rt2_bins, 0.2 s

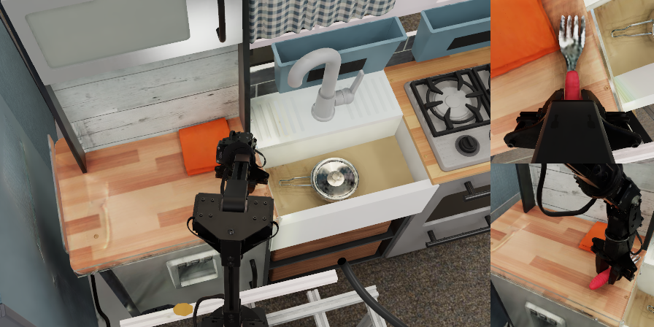R 279 -81 29, -3 2 -100, -38 -93 0, 19. Camera -194 28 1100, 43 -11 -90, -24 -97 0

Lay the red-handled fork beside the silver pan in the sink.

0 127 129 136 128 127 128 255
